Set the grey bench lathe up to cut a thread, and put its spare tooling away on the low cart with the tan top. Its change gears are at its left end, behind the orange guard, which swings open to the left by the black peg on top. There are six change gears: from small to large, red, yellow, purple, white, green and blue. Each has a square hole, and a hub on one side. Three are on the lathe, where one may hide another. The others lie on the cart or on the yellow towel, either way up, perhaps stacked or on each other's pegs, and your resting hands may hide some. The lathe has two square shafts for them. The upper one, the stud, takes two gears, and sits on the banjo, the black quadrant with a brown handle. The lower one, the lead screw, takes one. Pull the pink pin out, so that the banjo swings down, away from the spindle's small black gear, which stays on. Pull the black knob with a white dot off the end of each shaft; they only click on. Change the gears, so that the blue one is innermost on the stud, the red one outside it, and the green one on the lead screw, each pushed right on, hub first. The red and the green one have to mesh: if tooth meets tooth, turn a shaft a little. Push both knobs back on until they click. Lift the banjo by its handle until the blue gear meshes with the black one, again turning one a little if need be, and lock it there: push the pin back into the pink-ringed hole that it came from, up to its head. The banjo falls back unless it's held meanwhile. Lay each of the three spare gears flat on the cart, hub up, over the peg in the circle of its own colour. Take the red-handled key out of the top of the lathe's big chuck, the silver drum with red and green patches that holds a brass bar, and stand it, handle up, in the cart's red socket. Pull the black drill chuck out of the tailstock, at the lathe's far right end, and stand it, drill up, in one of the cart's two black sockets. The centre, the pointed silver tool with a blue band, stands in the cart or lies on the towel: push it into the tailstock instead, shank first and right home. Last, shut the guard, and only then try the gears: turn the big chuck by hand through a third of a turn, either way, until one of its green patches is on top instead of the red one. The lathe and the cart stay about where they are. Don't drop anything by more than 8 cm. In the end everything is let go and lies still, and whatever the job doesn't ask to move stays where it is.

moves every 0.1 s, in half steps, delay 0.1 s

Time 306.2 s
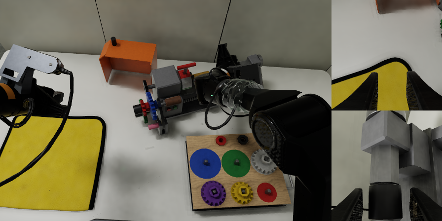C559 R554650379550550571526569433039 L439618333522576561593501464022

L479534487482490503500
L479534487482490501500
L479534487482490501500
L479534487482490501500
L479534487482490503500
L479534487482490503500
L479534487482490503500
L479534487482492501500
L479534487482492501500
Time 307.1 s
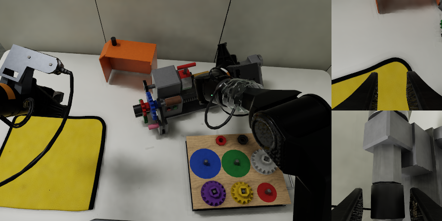C559 R554650379550549571527569433039 L439618333522576561594501465022

L479534487482492503500
L479534487482490501500
L479534487482488501500
L479534487482488501500
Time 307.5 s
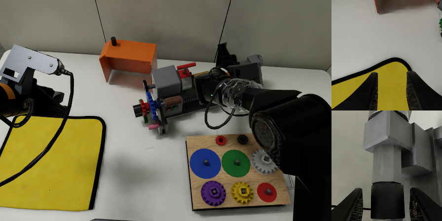C559 R554650379550549571527569433039 L440618333522576561593502463022

R500500500500498500460 L479534487482488501500
R500500500500498500460 L479534487482490501500
R500500500502498500475 L479534487482490503500
R500502500500500500475 L479534487482492503500
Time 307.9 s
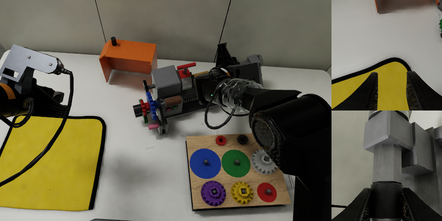C559 R554650379550549571527569433026 L440618333522576561593501464022

R500502500500500502475 L477534487484492503500
R496500498 L479534487482492503500
R492500498 L479534487482490503500
R482500495 L477534487482490503500
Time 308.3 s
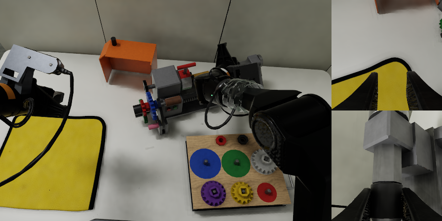C559 R554650379550549571527569433026 L440618333522576561593501464022

R475500489498498502490 L477534487482490503500
R457490482497482512490 L479534487482490501500
R443480477493466524490 L479534487482490501500
R426434492503452516490 L479534487482490503500
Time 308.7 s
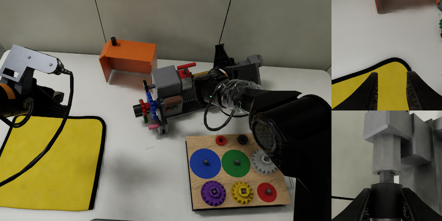C559 R550650378545552573527569433026 L440618333522576561593501464022

R416390512516446503490 L479534487482490503500
R415358518526444491490 L477534487482490503500
R411348512529444485490 L479534487482490503500
R412350496529444481490 L479534487482492503500
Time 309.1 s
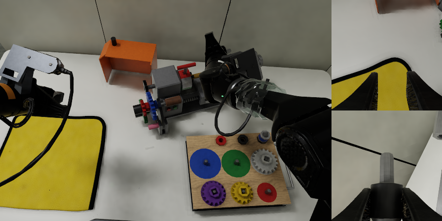C559 R538634380520548585542575448026 L440618333522576561593501465022

R413352486529446479490 L479534487482492501500
R419356474529448477490 L479534487482492503500
R420358466531450474490 L479534487482490503500
R426362454531450472490 L479534487482490501500
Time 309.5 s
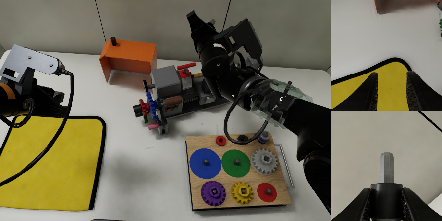C559 R524611379497533594562575476026 L440618333522576561593502463022

R429366445531452470490 L477534487482488501500
R429388433528450463490 L479534487482490501500
R424408426528448455490 L479534487482490503500
R426446426524448449490 L477534487482490503500
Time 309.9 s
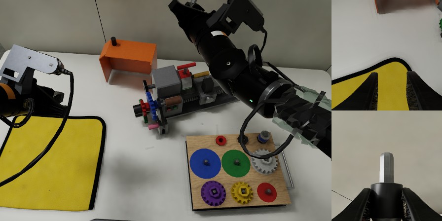C559 R512591372474520595576564507026 L440618333522576561593501464022

R430472429519450447490 L477534487482490501500
R434498429515452443490 L479534487482490501500
R438514427513452439490 L479534487482490503500
R448526422515452433490 L479534487482490503500
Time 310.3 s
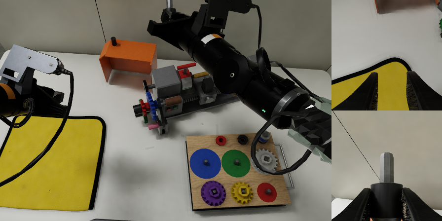C559 R500588361454523586585537537026 L440618333522576561593501464022

R456534422515452431490 L477534487482490503500
R472540423517454429490 L479534487482490501500
R484546427517456429490 L479534487482490501500
R501548432516460427490 L479534487482490503500
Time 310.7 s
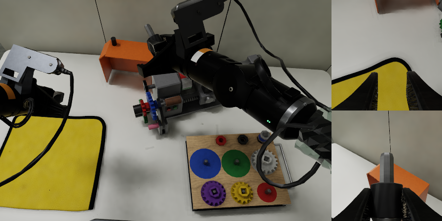C559 R493595349443539573579500562026 L440618333522576561593501464022

R511548435516462427490 L479534487482490503500
R525546443516464427490 L477534487482490503500
R535542446516466427490 L479534487482490503500
R548540456516468427490 L479534487482492503500
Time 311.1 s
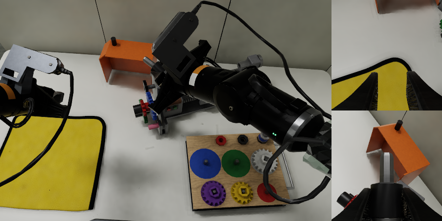C559 R495604340447555564558469575026 L440618333522576561593501465022

R558536463516470427490 L479534487482490501500
R565538471515474429490 L479534487482492501500
R567542477511476431490 L479534487482490503500
R577562478506478426490 L479534487482490503500
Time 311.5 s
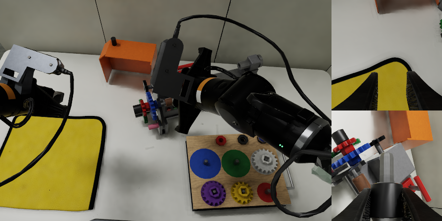C559 R505613334465572560520443580026 L440618333522576561593501464022

R587578480502478420490 L479534487482490501500
R595594479494480418490 L479534487482490501500
R597604481488482416490 L477534487482490503500
R597600479484482417490 L479534487482490503500
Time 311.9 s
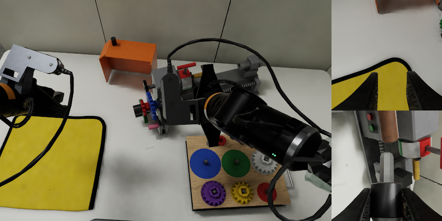C559 R520626330493582557483443580026 L440618333522576561593501464022

R599592479482480419490 L479534487482490503500
R601574481482478419490 L479534487482490501500
R601562481484478421490 L479534487482490501500
R599546483484476421490 L479534487482492503500
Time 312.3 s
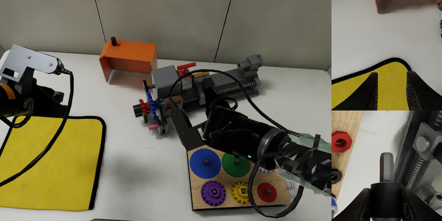C559 R534639328521584551455462581026 L440618333522576561593501465022

R597534485484476421490 L479534487482492503500
R578530490487478435490 L479534487482490501500
R560532493489482446490 L479534487482490501500
R536528494494490468490 L479534487482490501500
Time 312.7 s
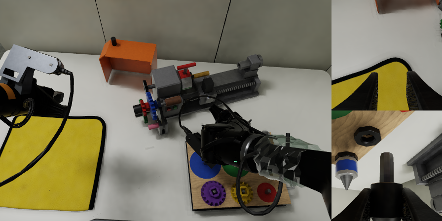C559 R550647326549572548433496574026 L440618333522576561593502464022

R520526495499496484490 L479534487482490501500
R510514496 L479534487482490501500
R506508496 L479534487482490501500
R504504496 L483530489484492503500
